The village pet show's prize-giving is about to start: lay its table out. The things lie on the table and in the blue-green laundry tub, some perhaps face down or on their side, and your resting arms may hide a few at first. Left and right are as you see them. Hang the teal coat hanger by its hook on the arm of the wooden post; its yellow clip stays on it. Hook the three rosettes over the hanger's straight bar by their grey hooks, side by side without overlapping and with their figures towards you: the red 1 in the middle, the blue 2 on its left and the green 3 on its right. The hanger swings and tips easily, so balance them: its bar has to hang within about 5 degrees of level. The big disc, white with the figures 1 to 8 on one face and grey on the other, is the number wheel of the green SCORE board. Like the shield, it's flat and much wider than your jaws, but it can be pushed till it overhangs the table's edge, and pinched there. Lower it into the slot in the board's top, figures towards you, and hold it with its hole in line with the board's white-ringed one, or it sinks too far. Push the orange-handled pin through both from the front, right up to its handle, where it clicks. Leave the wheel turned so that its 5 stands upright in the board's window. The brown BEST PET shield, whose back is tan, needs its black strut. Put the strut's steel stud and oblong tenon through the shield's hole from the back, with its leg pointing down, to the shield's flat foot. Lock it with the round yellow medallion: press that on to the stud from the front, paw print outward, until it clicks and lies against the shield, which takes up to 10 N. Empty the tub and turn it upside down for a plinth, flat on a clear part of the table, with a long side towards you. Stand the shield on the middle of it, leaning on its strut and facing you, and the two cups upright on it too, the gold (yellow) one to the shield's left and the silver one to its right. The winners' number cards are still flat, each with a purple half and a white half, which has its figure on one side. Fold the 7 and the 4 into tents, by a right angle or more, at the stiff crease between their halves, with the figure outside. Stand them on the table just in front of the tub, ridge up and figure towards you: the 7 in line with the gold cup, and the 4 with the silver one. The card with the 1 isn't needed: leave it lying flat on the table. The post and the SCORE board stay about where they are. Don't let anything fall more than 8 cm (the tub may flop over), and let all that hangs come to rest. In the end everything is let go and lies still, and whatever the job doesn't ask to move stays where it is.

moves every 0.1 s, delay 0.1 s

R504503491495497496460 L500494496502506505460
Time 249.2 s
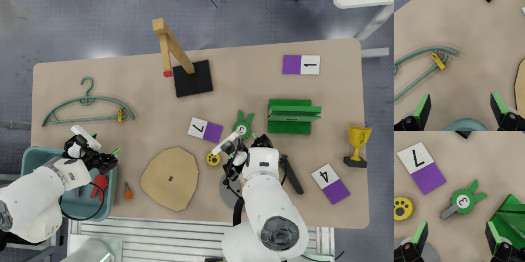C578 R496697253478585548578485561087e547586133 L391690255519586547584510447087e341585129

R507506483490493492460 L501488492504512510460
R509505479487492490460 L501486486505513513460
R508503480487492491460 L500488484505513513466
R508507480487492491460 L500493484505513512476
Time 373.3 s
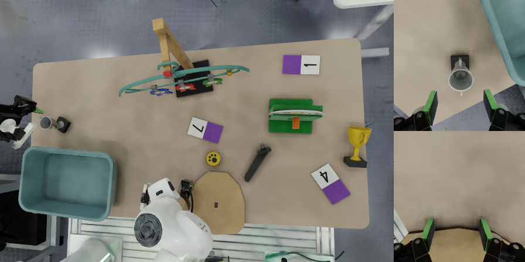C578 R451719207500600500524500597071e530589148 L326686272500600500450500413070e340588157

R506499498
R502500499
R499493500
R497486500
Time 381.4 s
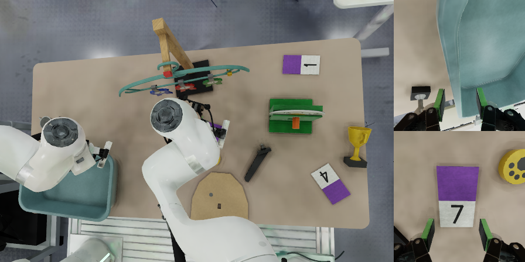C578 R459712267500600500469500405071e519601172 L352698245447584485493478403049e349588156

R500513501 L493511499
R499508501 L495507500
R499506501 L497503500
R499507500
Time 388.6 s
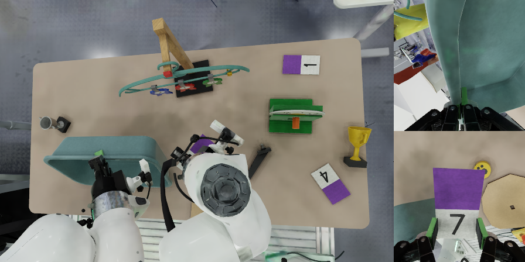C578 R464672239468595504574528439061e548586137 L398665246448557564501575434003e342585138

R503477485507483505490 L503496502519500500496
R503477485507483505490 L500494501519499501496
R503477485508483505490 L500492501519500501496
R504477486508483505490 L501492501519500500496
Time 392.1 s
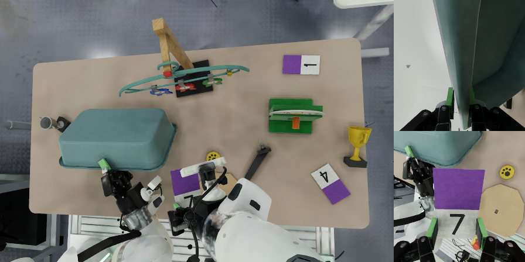C578 R467645219446584506583552520061e572592118 L396674241453482586500598520026e366590149

L500505499480505501540
L498502503480506500540
L498500506480506499535
L497500507480503499526
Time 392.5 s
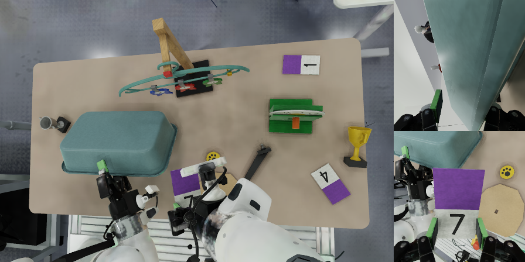C578 R467645219446584506583552520061e572592118 L397675241460508591500600492061e350586139

L497501507480501500518
L499503501480500500509
L500505495480500500500
L500502485484500500500
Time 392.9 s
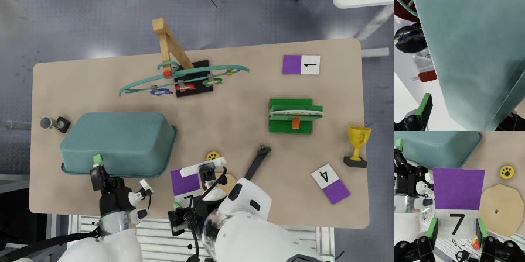C578 R467645219446584506583552520061e572592118 L396675243462530587500595467084e339585134

L501498480488500499500
L501494474494500500500
L499493474
L499494477
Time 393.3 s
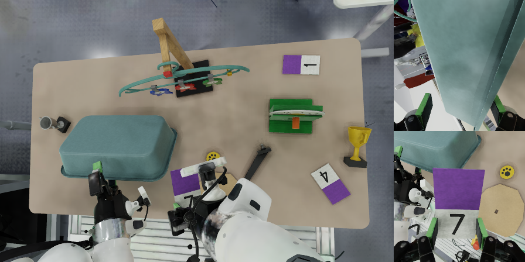C578 R467645219446584506583552520061e572592118 L396674235462545580501587451084e331586130

L499497486
L499489485
L500481479
L500484482
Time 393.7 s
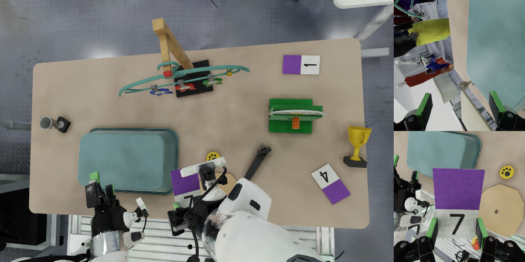C578 R467645219446584506583552520061e572592118 L396671230461545580500587451084e327587127

L498496493
L498506502
L502503502
hold
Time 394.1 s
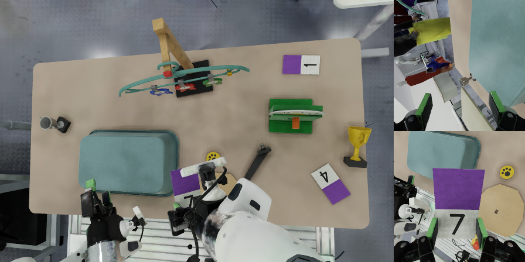C578 R467645219446584506583552520061e572592118 L396667225461545580500587451084e323589124

hold
hold
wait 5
L498497498498497492460
L497493496496494485460
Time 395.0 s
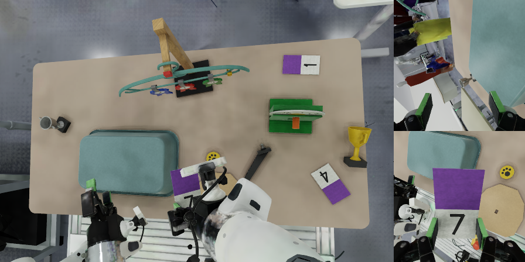C578 R467645219446584506583552520061e572592118 L396667225462546580503587451083e323589124

L495489495494492482460
L494490494494492483460
L496493494494491484460
L496492495494491484460
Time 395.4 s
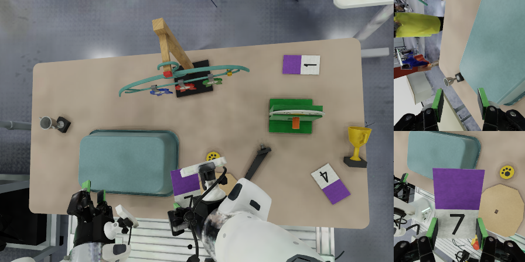C578 R467645219446584506583552520061e572592118 L395664223466560572530580448049e316592121

L496491495493490484468
L496491494493490484477
L496491494493489485486
L496491494493489486495
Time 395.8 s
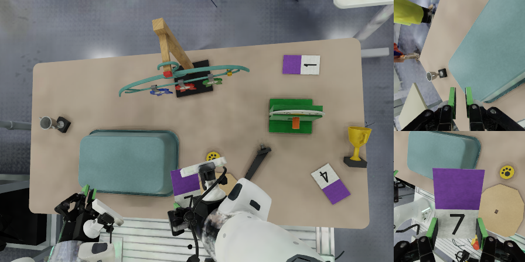C578 R467645219446584506583552520061e572592118 L393661222471572563552568448017e311594119

L496491494492489486500
L496491494492488486500
L496491493491488487500
L496491494491488488500
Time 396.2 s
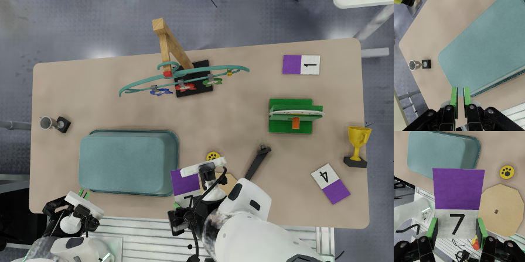C578 R467645219446584506583552520061e572592118 L392657219478584550576547454011e308595118

L497491494491487488500
L496491494491486489500
L496491493491486489500
L497490493491486490500
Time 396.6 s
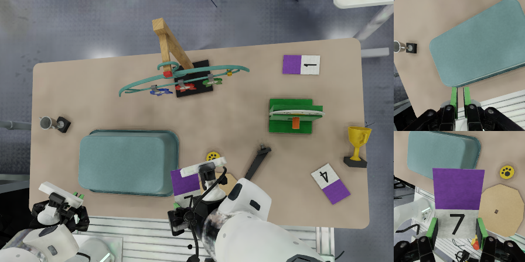C578 R467645219446584506583552520061e572592118 L390653217485592536590528467011e308596117

L497490493490486490500
L497490494490486491500
L497491495490486491500
L497491494489486492500
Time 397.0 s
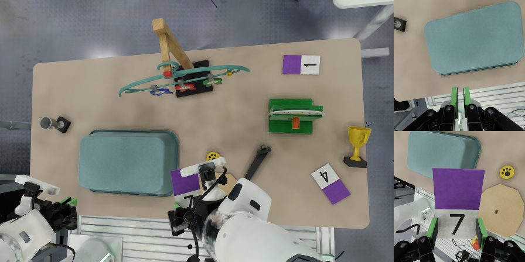C578 R467645219446584506583552520061e571591118 L388649215492597521598511486011e309595117

R490502508506501494490 L497490493489486493500
R480505515511502489490 L497489494489485493500
R468506518514502487490 L498490494489486494500
R467505516513501488490 L498491494488486494500
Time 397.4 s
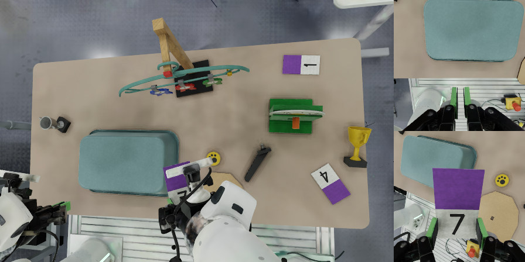C578 R464645221452587513587544523061e568590119 L387646213499600508600501505011e311594118

R481501511508501493490 L499493496492492497500
R479500506508500494490 L499494497494493498500
R475501507510498494490 L499494495493491497500
R466501505511498494490 L498493495491491496500
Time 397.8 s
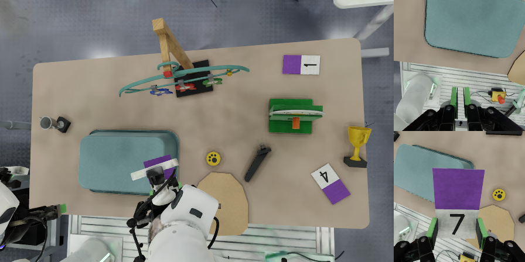C578 R452647226463589527591528530061e558588123 L386643212505600495597497523011e313593120

R465503503509498495490 L498492496491491497500
R469500503509498497490 L499492496491491498500
R465500499509497497490 L499492496491491498500
R464502497508497498490 L498492496491491498500
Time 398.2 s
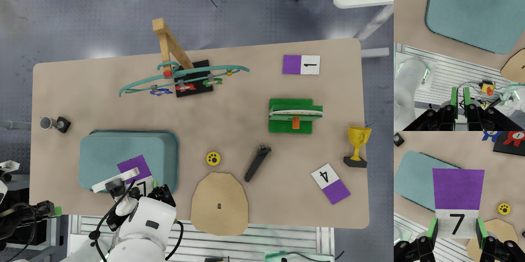C578 R437648226467587538591518537061e550586127 L385641210510598484593497537011e316591121

R466502496507497498490 L499492495491490498500
R466502495507496499490 L499492495491491498500
R466501492507495500490 L498492496491491499500
R466502491506495501490 L498492496490491499500
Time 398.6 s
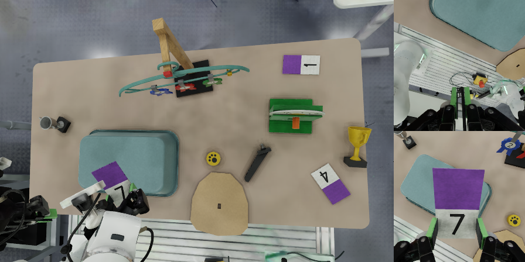C578 R423648223466583544589512544061e544586131 L384638209515595474586500551011e318590123

R467502489506496501490 L499491496490491499500
R468502488505496501490 L498491496491491499500
R467502486505495502490 L498491495491491500500
R468502486504495502490 L498491495490492500500
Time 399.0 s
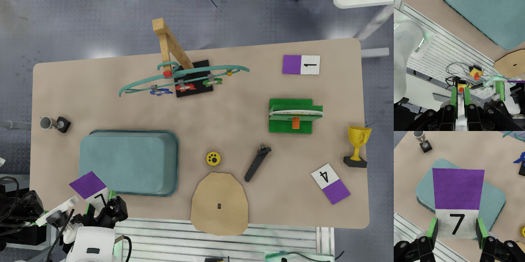C578 R409649217462579547585510552061e538586134 L383635208520591464578508563011e321589126

R469502484504495502490 L500495498494496499500
R470501482503494502490 L501497500
R472500483503495503490 L501498498
R482501490502497502490 L500498497
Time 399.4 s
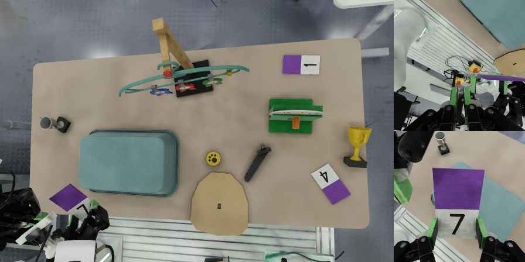C578 R397650210456576547580510559061e534587138 L383634207522589460574512566011e323588127

R486501492502498502490 L501499497
R486500490501497502490 L501499498
R485500488501497502490
R489500491
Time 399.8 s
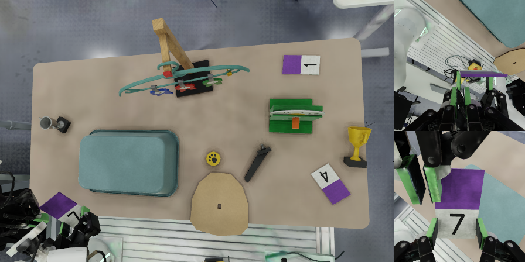C578 R391650206452574547578511562061e532587139 L383634207522589460574512566011e322588127

R491499495501498501490
R492500494
R493500495
R494500495501499501490
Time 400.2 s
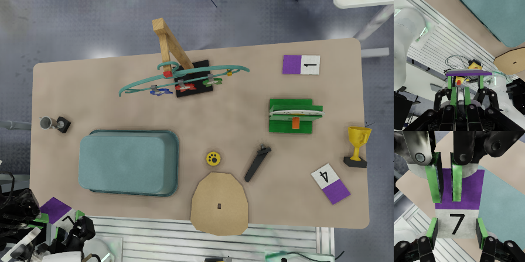C578 R388651203450573546576511564061e530588140 L383634207522589460574511566011e322588127

R493500495
R494500495500499501490
R496500497
R498499499
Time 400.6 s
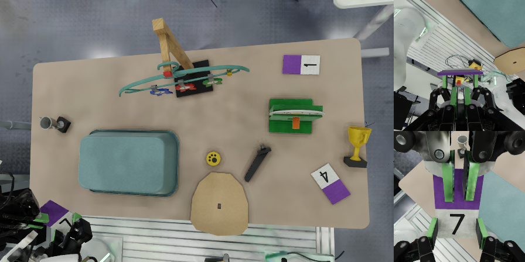C578 R386651202449573546575512565061e529588141 L383633207522589460574511566011e322588127

hold
hold
L494507505499501500500
L489515511499502499500
L486521514
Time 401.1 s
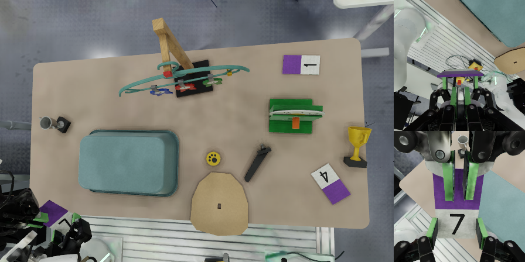C578 R385651202449573546575512565061e529588141 L383634207522588459575511566011e322588127

L489520512
L492519507
L494522505
L497523501
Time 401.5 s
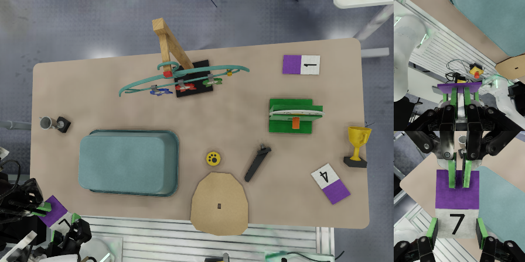C578 R385651201449573546575512565061e529588141 L378642211523588458575511565011e323588129

L500519498
L500514496
L500508498
L501507497
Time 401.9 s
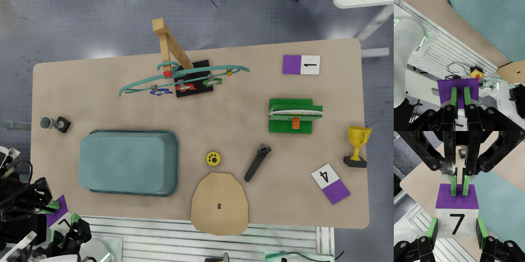C578 R385651201449573546575512565061e529588141 L377649211523588458576511565011e322588128

L502507497
L502508495
L502507496
L502507496
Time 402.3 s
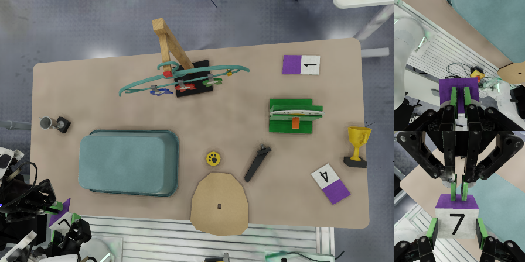C578 R385651201449573546575512565061e529588141 L378651209523588458576511564011e321589127

L503507496
L502505497
L500502499
hold
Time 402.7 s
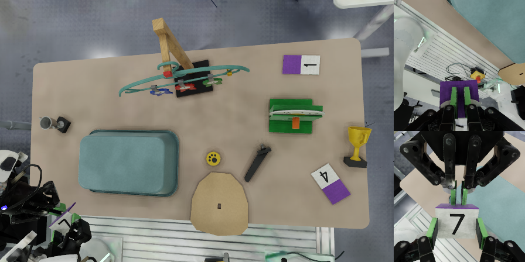C578 R385650201449573546575512565061e529588141 L379653208523588458576511564011e321589126

hold
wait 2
L498499503500499500540
L495498506500500500540
L495497506500500500540
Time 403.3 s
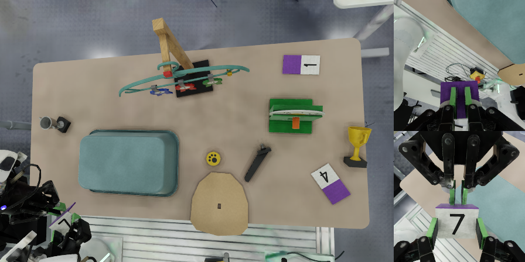C578 R385650201448573546575512565061e529588141 L379653208523588458575511565013e321589126

L497498505500500501540
L499499502500500501540
L499500501500500500540
L500500500500500500531
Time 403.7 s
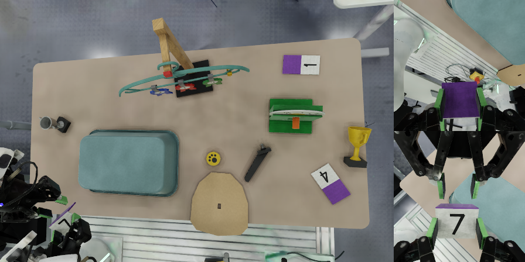C578 R385650201449573546575512565061e529588141 L377652210523588459575511565053e322589126

L501501500500500500522
L503503496501500502513
L505504493503500503505
L505504493504501503500
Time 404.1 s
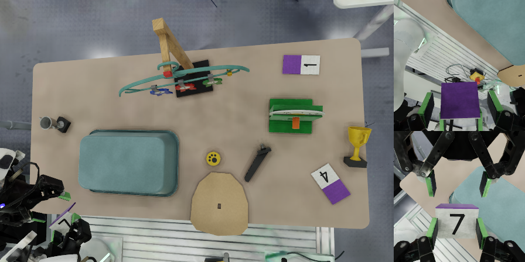C578 R385651201449573546575512565061e529588141 L378653209521589459575512565080e322589126

L501502496
L500503498501500501500
L502503497502499502500
L504504495503500503500
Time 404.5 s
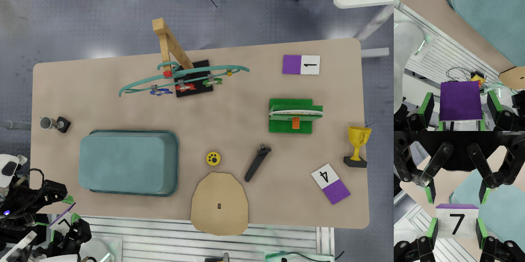C578 R385651201449573546575512565061e529588141 L379654207519590462575512565079e320590123

L503503494504500502500
L501502497
hold
hold
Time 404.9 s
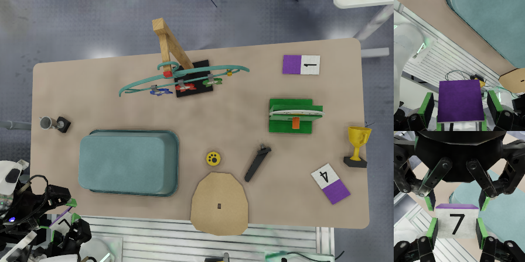C578 R385651201449573546575512565061e529588141 L381655205517592465575511565079e319590121

hold
hold
L500501501500500501460
L500500501500500501460
L500500500500500500460
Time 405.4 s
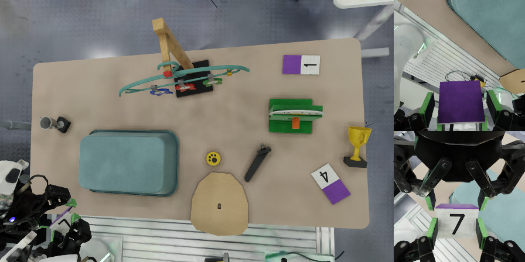C578 R385651201449573546575512565061e529588141 L381655205516592465575511565073e319590121

L500499500500500500460
L500500499499500500460
L500500499499500500460
L500500500500500500460
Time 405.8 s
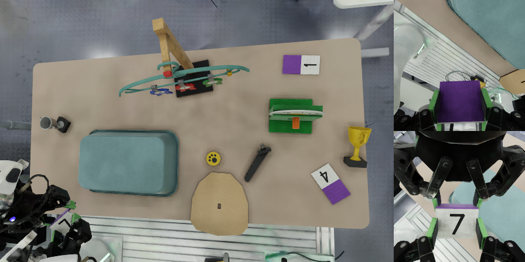C578 R385651201449573546575512565061e529588141 L381655205516592465575512565061e320590121

hold
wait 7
R500500500501499500519
R500500500500499500519
R500500500500500500519
